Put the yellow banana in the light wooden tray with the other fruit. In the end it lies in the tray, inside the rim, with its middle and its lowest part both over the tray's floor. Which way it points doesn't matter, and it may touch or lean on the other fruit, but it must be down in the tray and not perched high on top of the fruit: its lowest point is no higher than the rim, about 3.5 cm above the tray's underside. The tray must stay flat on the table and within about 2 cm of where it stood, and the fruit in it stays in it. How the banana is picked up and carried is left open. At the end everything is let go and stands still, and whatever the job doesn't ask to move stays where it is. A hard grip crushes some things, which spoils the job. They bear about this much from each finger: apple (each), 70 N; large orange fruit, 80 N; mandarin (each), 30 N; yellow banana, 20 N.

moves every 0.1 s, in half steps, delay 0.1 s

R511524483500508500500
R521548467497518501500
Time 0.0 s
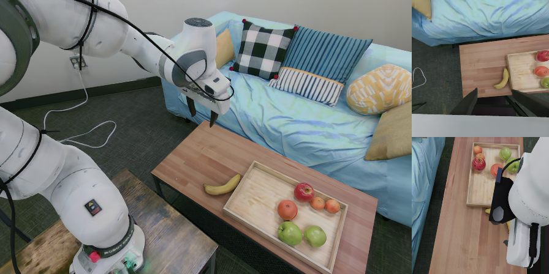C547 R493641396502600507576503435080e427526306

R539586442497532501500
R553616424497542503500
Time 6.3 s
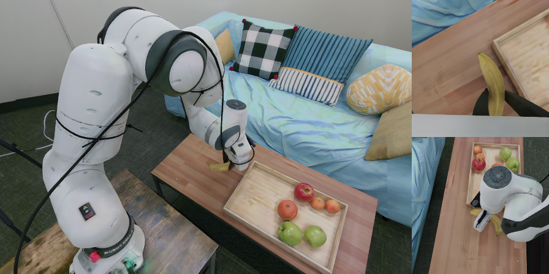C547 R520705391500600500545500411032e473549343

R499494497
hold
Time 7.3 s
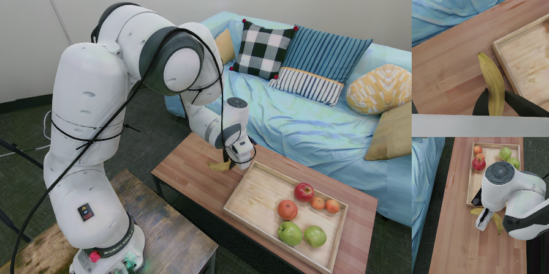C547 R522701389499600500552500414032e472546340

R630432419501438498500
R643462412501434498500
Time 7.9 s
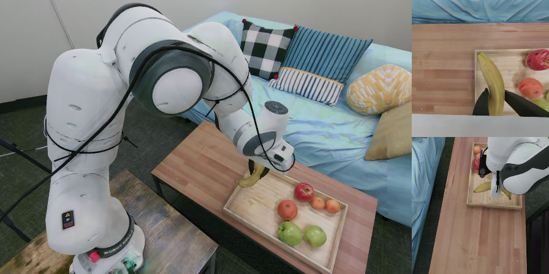C547 R548693369500600500585500447032e479546327

R552638499501472498500
R539630511501484496500
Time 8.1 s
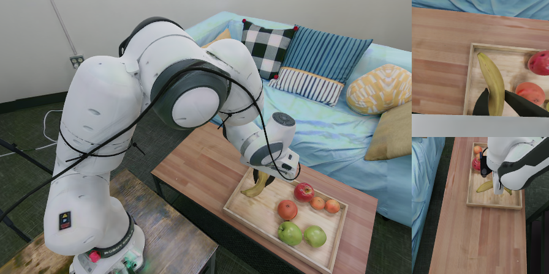C547 R551701366498600500590502456032e486551327

R534604513501490496500
R532584510500494494500
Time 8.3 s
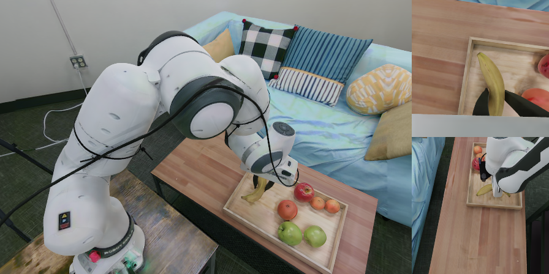C547 R552710366497600500591503459032e491557329

R532560506498496493500
R529544503499496491500
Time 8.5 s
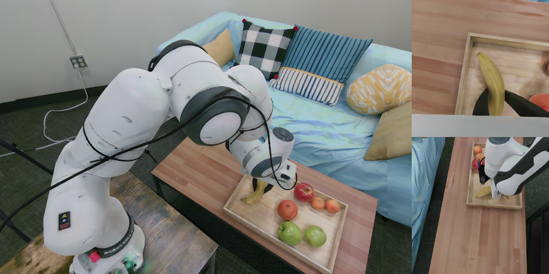C547 R552715367496600501591504459032e494562329

R527530502499496491500
R523522502499496491500
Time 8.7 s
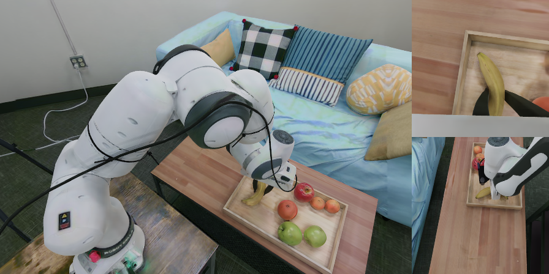C547 R553718367496600501591504459032e495564330

R521516502497496492500
R519514501497496492500
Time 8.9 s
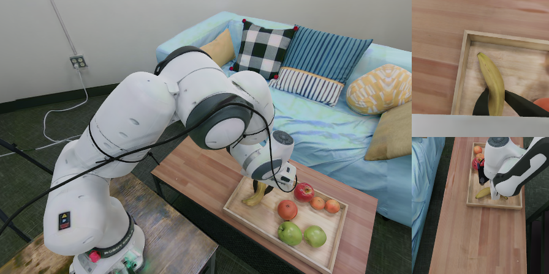C547 R553718367496600501591504459032e495564330

R519514501497496492500
R517516500497496492500
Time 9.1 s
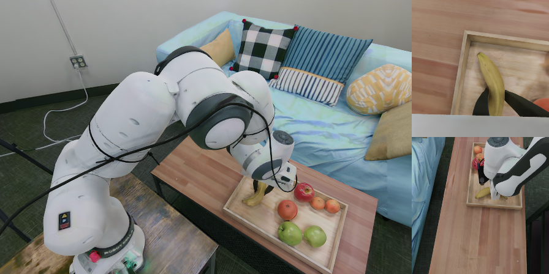C547 R554718367497600501591503460032e495564330

R515514501498498493500
R510512502
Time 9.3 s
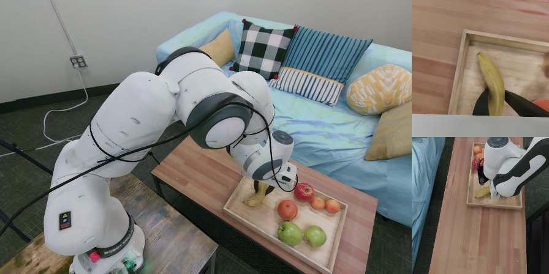C547 R555719367498600500592502461032e496565331

R506508502
R504502501
